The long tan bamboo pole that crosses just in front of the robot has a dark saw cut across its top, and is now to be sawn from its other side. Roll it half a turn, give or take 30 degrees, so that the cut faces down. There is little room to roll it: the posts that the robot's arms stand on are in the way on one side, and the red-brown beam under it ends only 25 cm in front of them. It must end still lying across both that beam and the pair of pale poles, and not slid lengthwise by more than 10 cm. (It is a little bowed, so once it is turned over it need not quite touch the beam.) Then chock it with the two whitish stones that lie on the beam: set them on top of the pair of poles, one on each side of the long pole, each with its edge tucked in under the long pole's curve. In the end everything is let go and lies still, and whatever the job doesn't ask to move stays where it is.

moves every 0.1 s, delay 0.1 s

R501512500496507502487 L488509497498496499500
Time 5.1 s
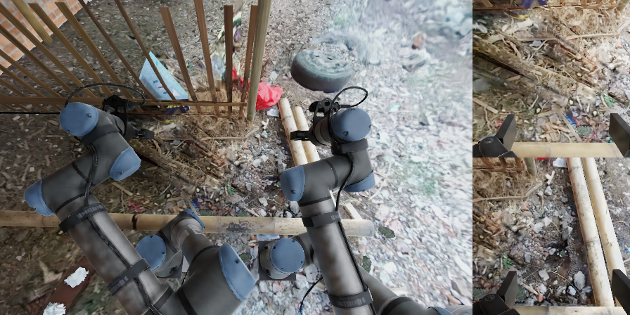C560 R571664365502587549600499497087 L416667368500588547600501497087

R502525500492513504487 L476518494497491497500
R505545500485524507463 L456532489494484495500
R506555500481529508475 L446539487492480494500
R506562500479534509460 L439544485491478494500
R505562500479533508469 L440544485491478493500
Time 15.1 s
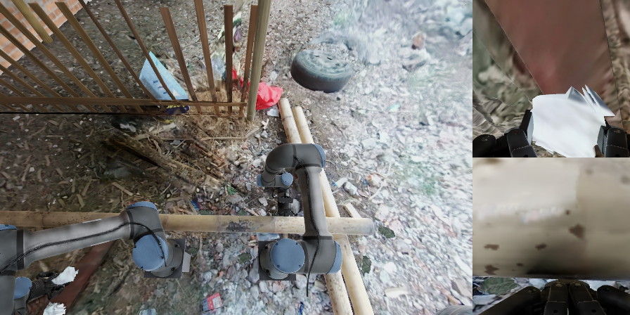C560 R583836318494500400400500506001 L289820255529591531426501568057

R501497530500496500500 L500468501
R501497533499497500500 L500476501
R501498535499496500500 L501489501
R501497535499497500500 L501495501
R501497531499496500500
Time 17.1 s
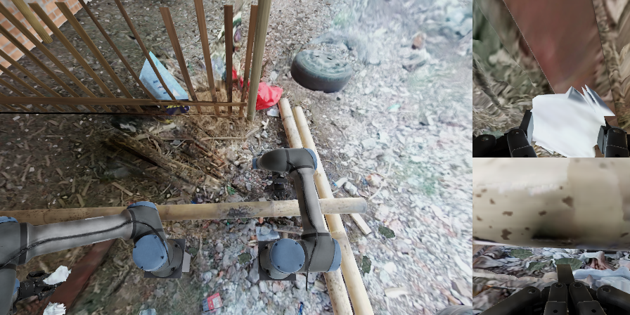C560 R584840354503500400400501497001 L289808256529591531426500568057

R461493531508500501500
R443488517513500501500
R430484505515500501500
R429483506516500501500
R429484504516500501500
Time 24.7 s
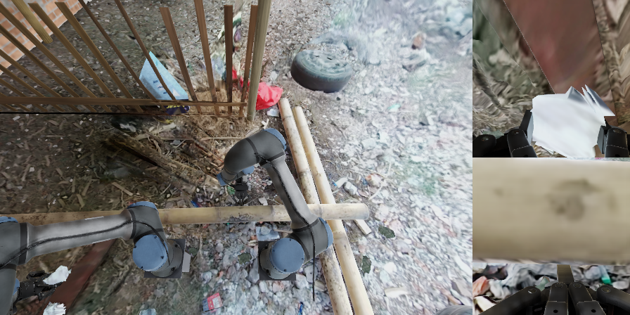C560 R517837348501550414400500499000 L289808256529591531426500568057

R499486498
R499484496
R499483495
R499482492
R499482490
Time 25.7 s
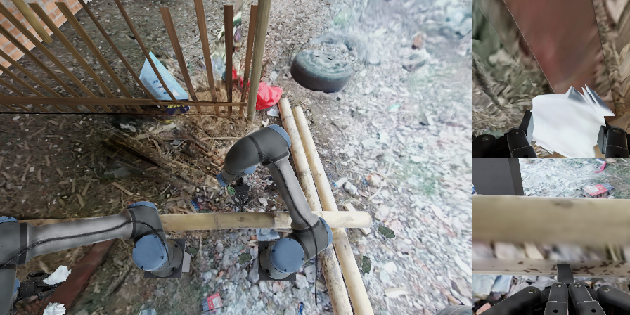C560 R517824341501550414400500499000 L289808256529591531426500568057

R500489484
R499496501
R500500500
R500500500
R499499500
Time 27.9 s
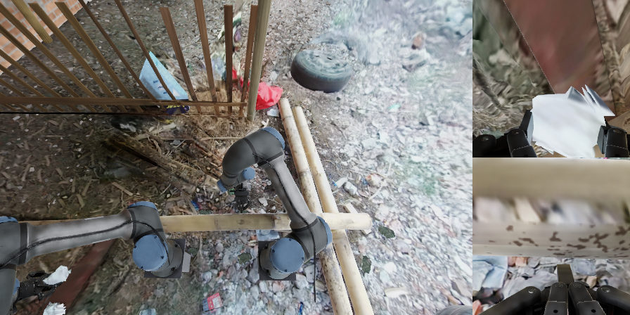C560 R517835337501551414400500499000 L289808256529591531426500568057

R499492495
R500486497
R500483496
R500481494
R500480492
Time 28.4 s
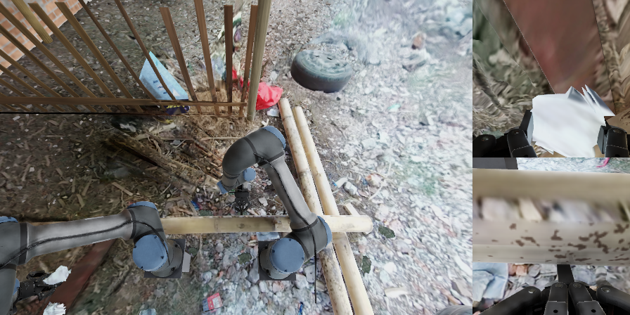C560 R517830335501551414400500499000 L289808256529591531426500568057

R500479488
R500479486
R499481485
R499483486
R500485485
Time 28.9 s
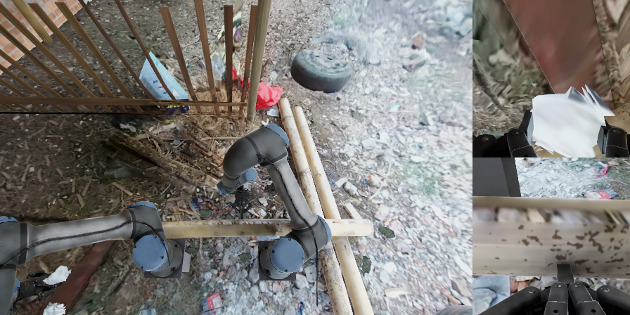C560 R517821330501551414400500499000 L289808256529591531426500568057

R500487485
R500493502
R499498519
R499510526
R500519517
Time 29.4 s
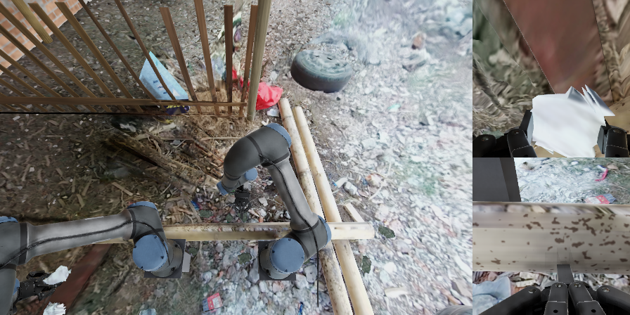C560 R517818331501551414400500499000 L289808256529591531426500568057

R500521509
R500516507
R500508503
R500504501
hold
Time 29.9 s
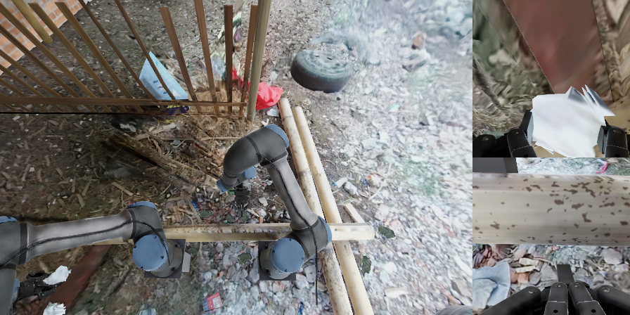C560 R517824335501551414400500499000 L289808256529591531426500568057

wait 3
R500505495 L506498513500502500490
R500510490 L513496526500504500490
R501518481 L523492547500508500490
R501523477 L528490558500510501490
R501520474 L532489567500511501490
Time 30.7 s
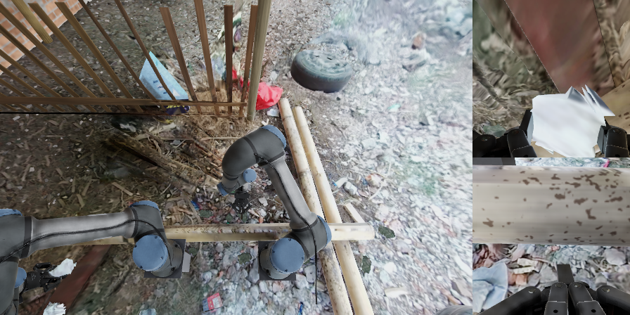C560 R517829330501551414400500499000 L295806267531591529431501572057

R500514475499500500500 L532489566500511500490
R500505477 L532489566500511500490
R501501479 L532489566500511500490
R501495488 L534490565500510500490
R500491495 L536490564500510500490
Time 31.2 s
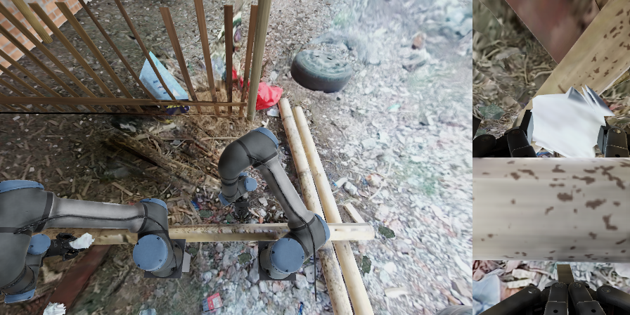C560 R517834320501550414400500499000 L311801297535591523445500583057

R500487499 L540491561500510500490
R499485498 L542491560500511500490
R499486497 L545492558500510500490
R499487496 L547492557500510500490
R500484505 L551493554500510500490
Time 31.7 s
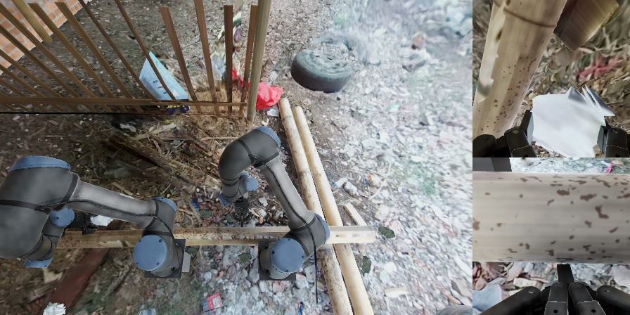C560 R517828319501550413400500499000 L330797324539591517459500591057

R499480513 L553494552500511500490
R499477520 L556495549500510500490
R499478520 L557495547500510500490
R499481517 L559496544500509500490
R499486513 L560496543500510501490
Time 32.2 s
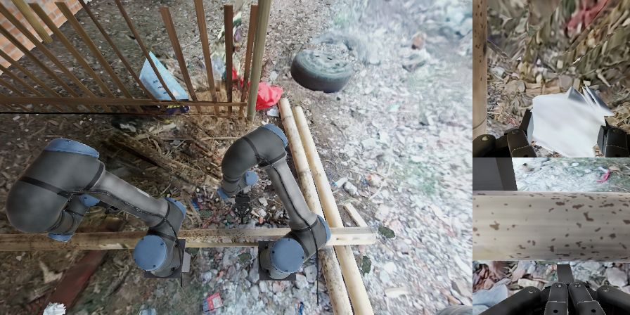C560 R517820324501550413400500499000 L355794347541591510475500597057

R499492507 L561497541500509500490
R500497504 L561497540500509500490
L561498537500508500490
L561497536501509500490
L560497534500508500490
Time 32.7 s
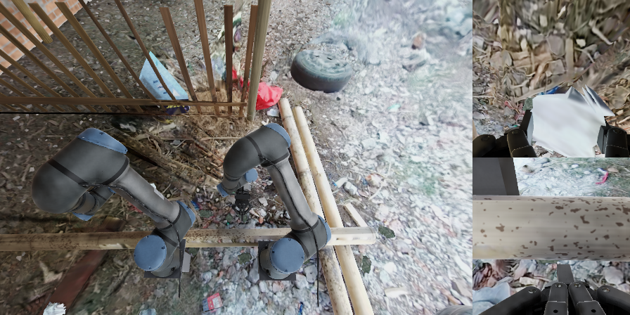C560 R517817327501550413400500499000 L383793364542591504490500599057

L559497534500508500490
L558498530500507500490
L557498528501507500490
L551499517500504500490
L546500509
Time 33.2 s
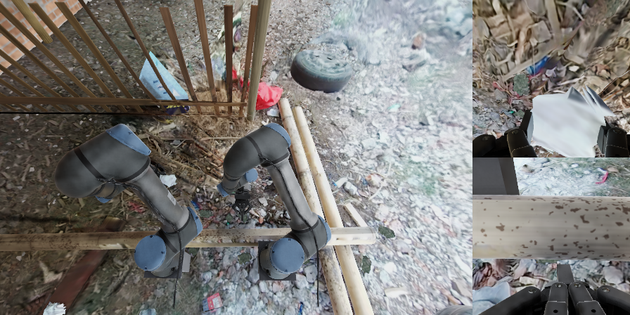C560 R517817327501550414400500499000 L410792378542591500502500600057

L533501501
L524500501
L511500500
L505500501
hold
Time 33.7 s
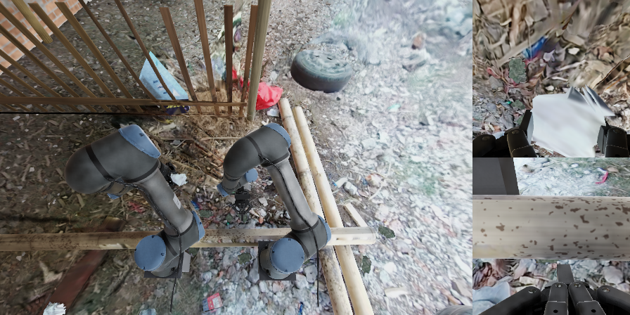C560 R517817327501550414400500499000 L422792379542591499503500600057

hold
R498490509504494505514
R497480519509489510512
R494465534515481518533
R493458541519477523522
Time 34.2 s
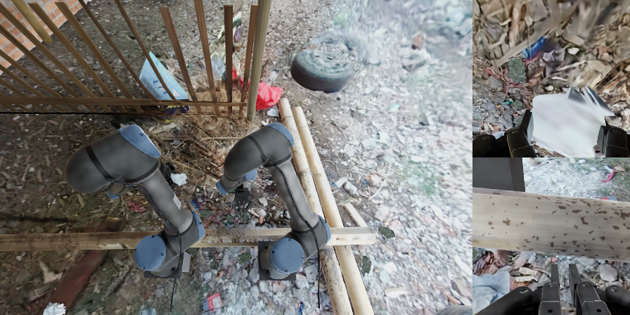C560 R516812332504557418401492490012 L422792379542591499503500600057

R491452547521474526540
R491452547521474525530
R489455546521474524538 L511500500
R486457544522474525526 L523500500
R481465539522475525528 L542500499
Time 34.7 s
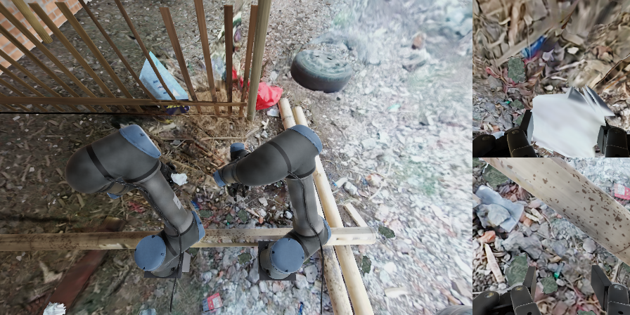C560 R512791353505583444422468446061 L424792379542591499502500600057

R476470536523475525516 L550500499
R470479531523476524516 L557500499
R465483528524476524506 L557500499
R460490524524477524505 L558499499
R457494522525477524500 L558500498
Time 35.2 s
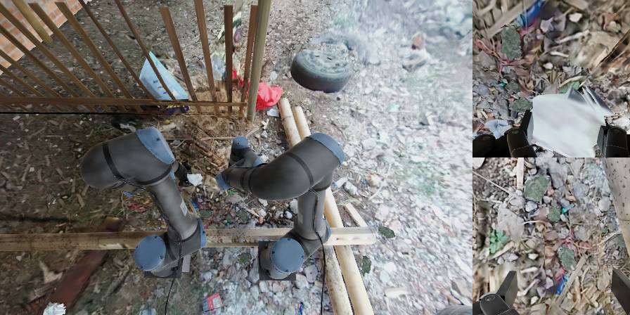C560 R500780369485596477463473411088 L448792379542591499502500600057

R460497518522480522500 L551500498
R465498514519482519500 L544501498
R475499509513487513500 L531500499
R482500506510490509500 L523500499
R492501502504496504500 L511500500
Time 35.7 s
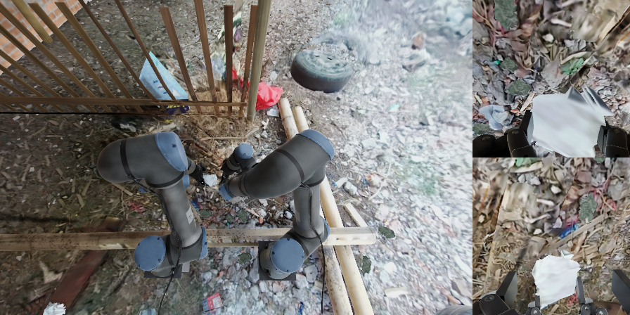C560 R484778377460592500495498400088 L468792378542591499502500600057

R497501500502498502500 L505500500
hold
hold
hold
hold
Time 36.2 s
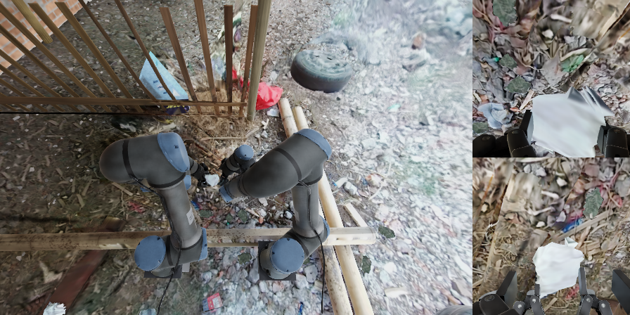C560 R483778377457591502498501400088 L470792378542591499502500600057

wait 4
R496507500
R494513500
R489522500
R487526501
R487526501
R489522501
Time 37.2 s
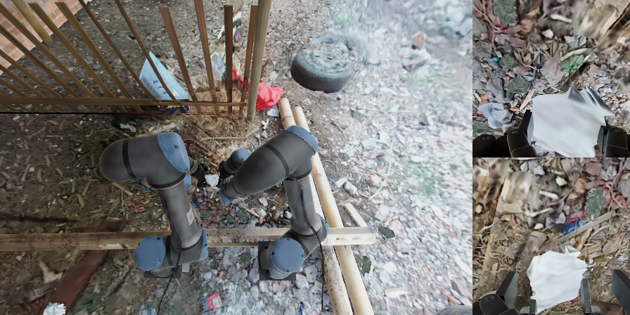C560 R479786377458591501498500400088 L470792378542591499502500600057

R491517501
R492516501
R496509501499500500460
R498504500499500500460
R499499500500500500460
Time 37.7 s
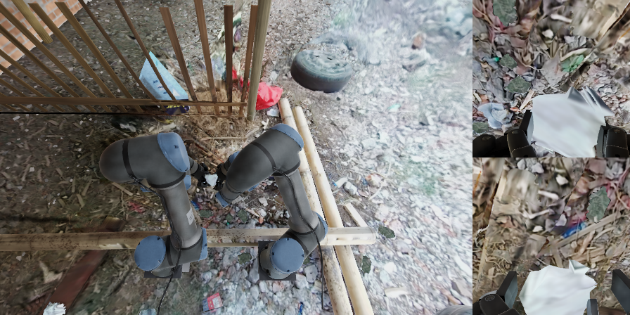C560 R476793377458591501498500400080 L470792378542591499502500600057

R500499501501500500460
R499499500500500500460
R499499500500500500460
R499499499500500500460
hold
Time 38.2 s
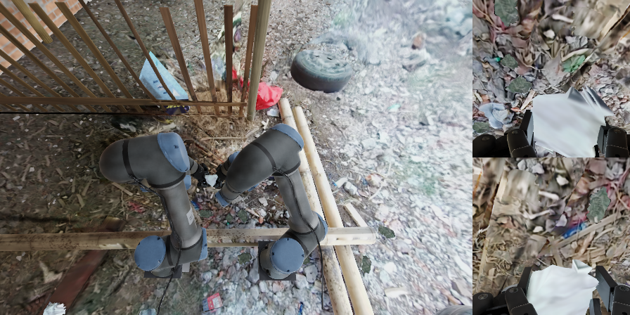C560 R476793378458591501497500400062 L470792377542591498502501600057

hold
hold
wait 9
L500500502501500500531
L499500502501500500531
L500500502501500500531
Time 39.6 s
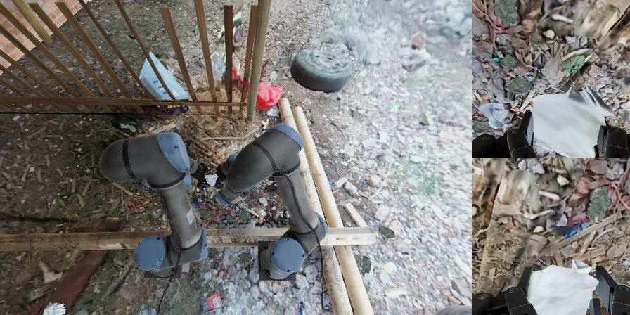C560 R476793377458591502497500400062 L470792378542591499503500600061

L500501499500500500522
L500501499500500500511
hold
L495492500
L492483500
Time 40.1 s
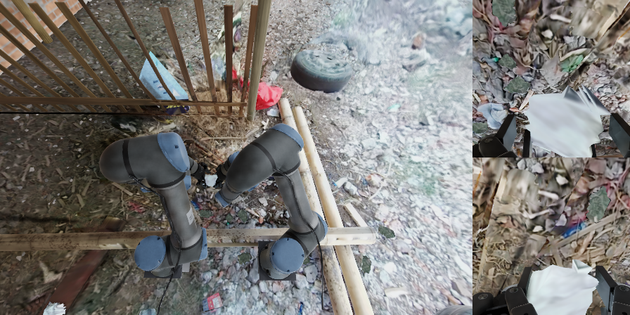C560 R476793377458591501498500400062 L470792378542591499502500600087

R511500501 L480470499
R521500500 L471465499
R540500500 L450473496
R549499500500501501490 L437485494
R562498500500504501490 L425496491
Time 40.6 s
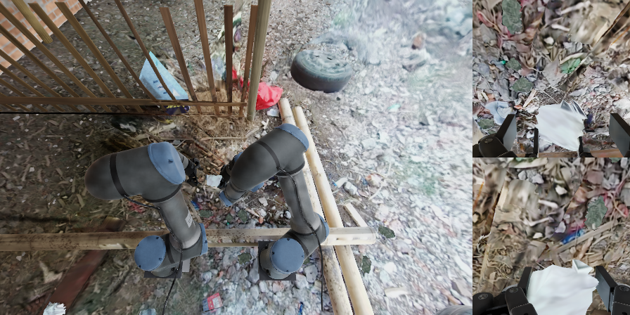C560 R485793377458591501498500400062 L457780377542591499502500600087

R567497499500507500490 L425498490
R572496497500511500490 L424500488
R574496497500512500490 L425500486
R575496496500513500490 L426501481
R576495497500513500490 L427502478
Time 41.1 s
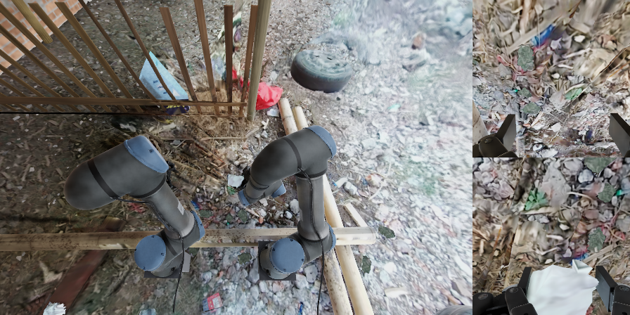C560 R520791375458591507482500402062 L419780371542591499502500600087

R575495496500513500490 L429504473
R576495495500513500490 L429505471
R575496492500513500490 L431506467
R575496490500514500490 L432506465
R574497485500514500490 L435507462500501500500
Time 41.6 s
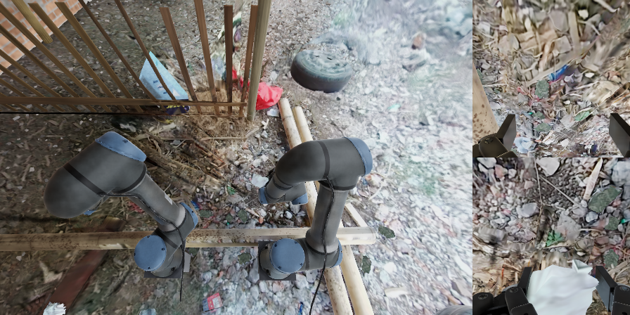C560 R550789372460591515464500407062 L390782360542591499502500600087

R573497482500514500490 L435507460
R572498476500514500490 L436508459
R570498473500514500490 L436508458
R568499467500515500490 L438508457500501500500
R567500464500515500490 L439508455
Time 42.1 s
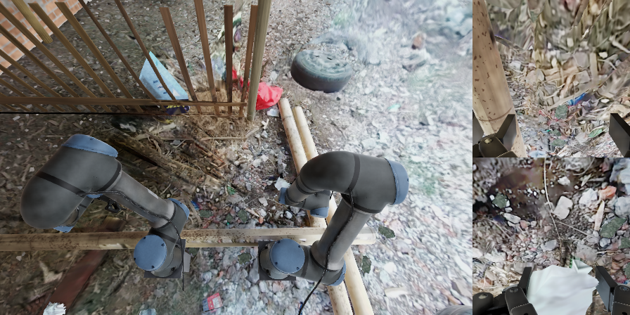C560 R583788362465591524444500417062 L360785342542591499503500600087

R564501459500515500490 L441509452
R562501457500515500490 L443510450
R559501454500515500490 L446511447
R557502451500515500490 L447511446500501500500
R555502448500514500490 L450512443
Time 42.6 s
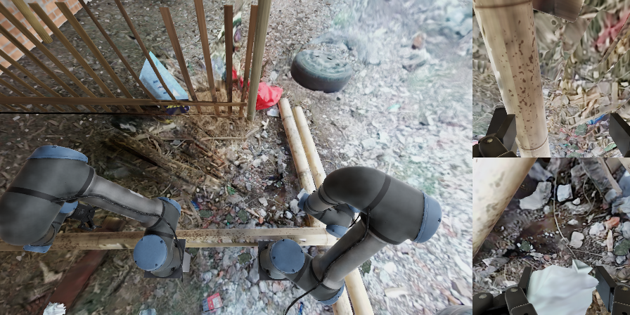C560 R611789342471591531426499433062 L334789321542591499503500600087

R553502447500514500490 L452512442
R552503445500514500490 L456513439500501500500
R551503446500515500490 L458513437
R549505445499515500490 L462514435
R547506445498515499490 L465515434
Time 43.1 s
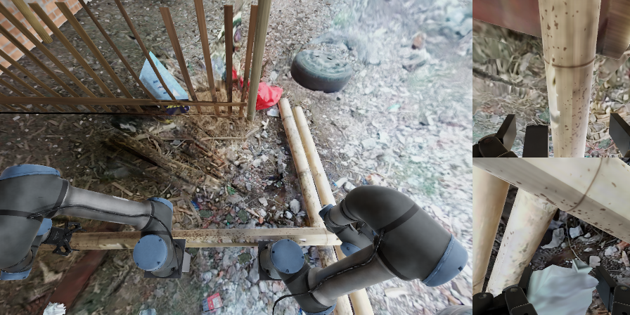C560 R634790317479591537413499452062 L312795294542591499505499600087

R543509444497515499490 L468515433499501499500
R540511443497515499490 L469515432
R532516442494516499490 L470515431
R526519441492517499490 L471516431
R515521448491516499490 L472516431
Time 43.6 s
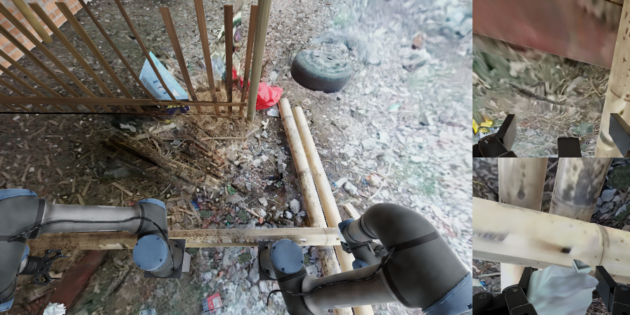C560 R652794292489593535403499474062 L297802263542591497505500600087

R509521455492513499490 L472516432
R503517468493509499490 L474520436500501500500
R502513475494507499490 L475523440
R501506488497504500490 L479530449
R500504494 L482535454
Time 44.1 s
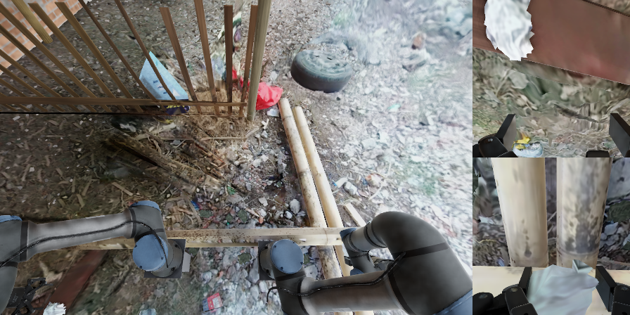C560 R655801275496597526400498491062 L284811235542591497506500600087

L487536466
L489533472
L493524482
L495519486
L498509493
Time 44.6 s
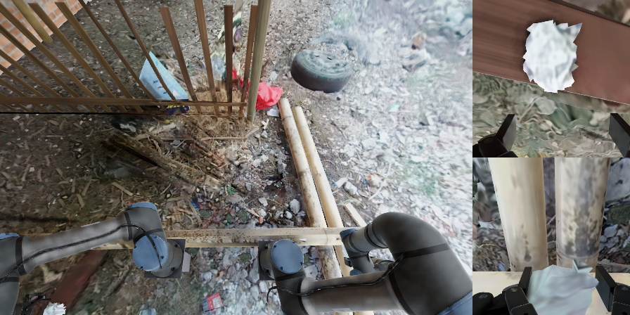C560 R655802275496597525400498492062 L278825221542591497506500600087

L499504496
hold
hold
R500510499500503500490 L494505498
R501520499500507500490 L488510497500499500500
R501537497500512500490 L480519495501497500500
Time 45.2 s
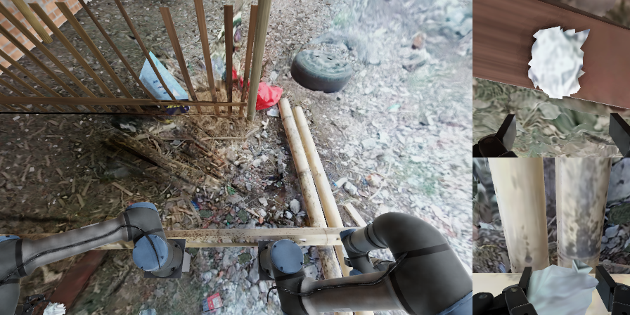C560 R655804274497597526400498494062 L277827219542591497506500600087

R502546497500515500490 L476524496501496500500
R501551497500516500490 L481527497500496500500
R501548499499515500490 L489526498
R500537504499509500490 L498524501
R499528510500505500490 L499522501
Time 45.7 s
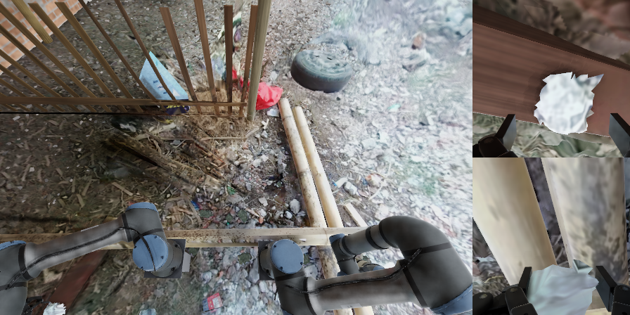C560 R656824273503597525401498516062 L269838218542591499502500600087

R499517511 L502517501
R498512509 L501514501
R499505505 L501507501
R499502503 L500504500
L499500500500500500461
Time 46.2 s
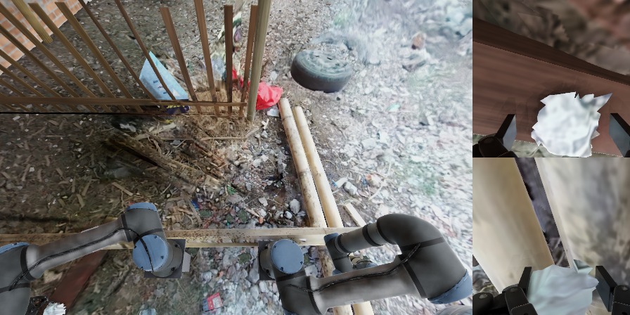C560 R656831277503597526402498519062 L270844218542591499502500600087

L499500500500500500461
L500500501500500500463
L501501501500500500478
L500501500500500500490
L500501500500500500490
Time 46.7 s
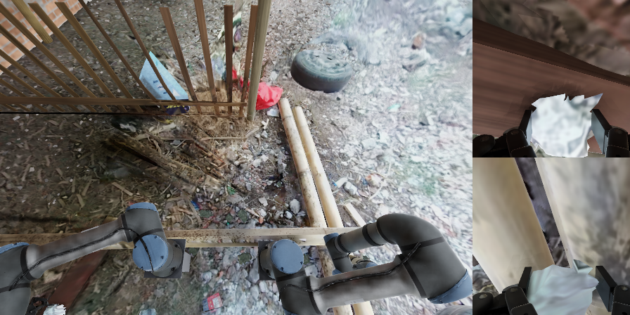C560 R656831277503597526402498519062 L269844218542591499502500600058

L500500500500500500460
L501499500500500500460
L501487500500500500460
L501476500
L499457500
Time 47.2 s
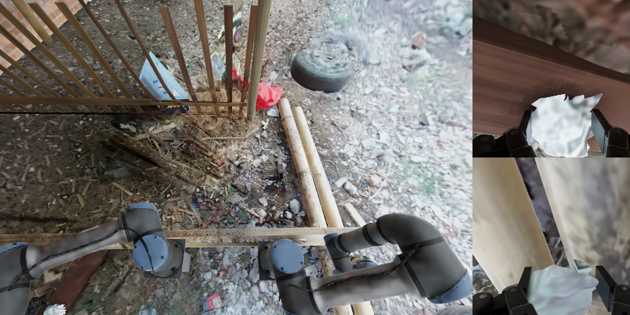C560 R656831277503597526402498519062 L270842218542591499502500600058

L498447499
L499440499
L499441500
L499447500
L499453500
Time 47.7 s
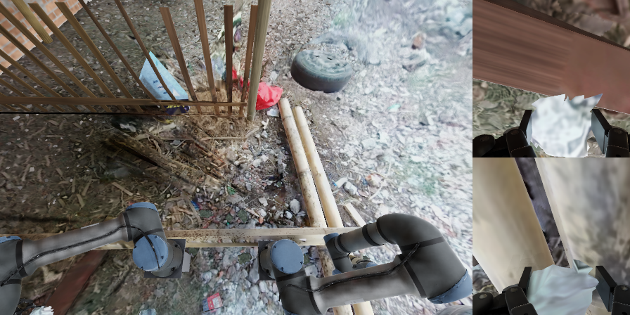C560 R656831277503597526402498519062 L270819218542591499502500600058

L499466500
L499475500
L499487500
L500493500
L500498500
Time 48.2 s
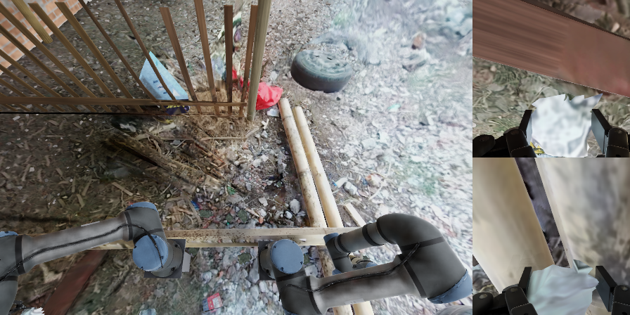C560 R656831277503597526402498519062 L270807218542591499502500600058

L499498500
L498498499
L499498499
L499498500
hold
hold
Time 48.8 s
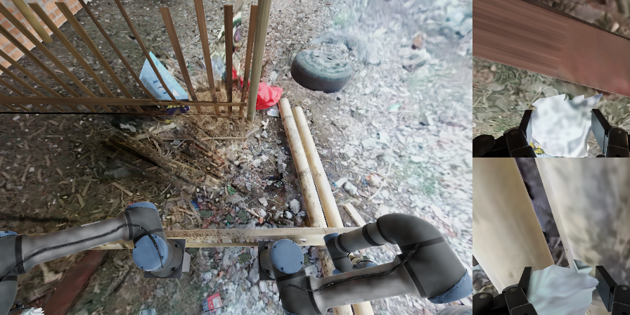C560 R656831277503597526402498519062 L269807218542591499502500600058

R500501500
hold
R500502500
R501502500
R501502500
R501502500
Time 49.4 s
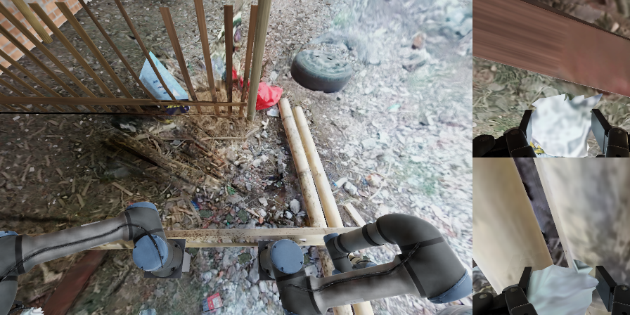C560 R656831277503597526402498519062 L269807218542591499502500600058

R501502500
R500503500
R500502500
R500500500
R500500500
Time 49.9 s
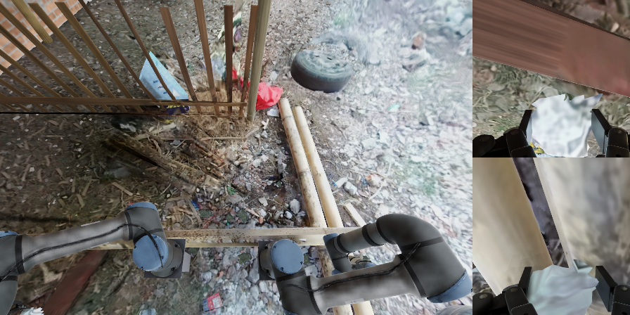C560 R656832277503597525402498519062 L269807218542591499502500600058

hold
hold
R500499500
R500498500
R500498500
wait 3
R500499501
R500499502
R500499503
R499500503
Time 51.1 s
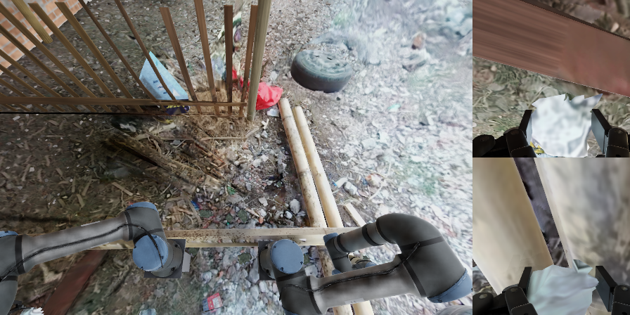C560 R656832277503597526402498519062 L269807218542591499502500600058

R500500503
R500500503
R500501502
R500501502
R500501502
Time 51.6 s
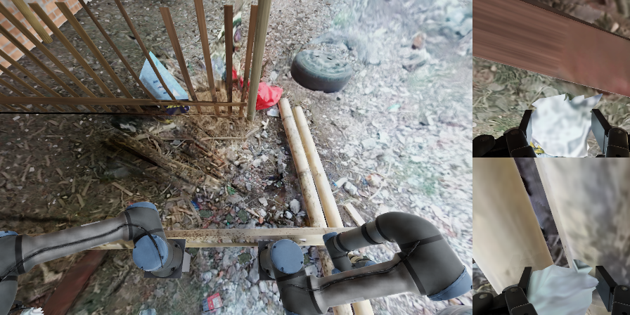C560 R656831279503597526402498519062 L269807218542591499502500600058

R499500503
R499501503
R499501503
R500500500
R500500500
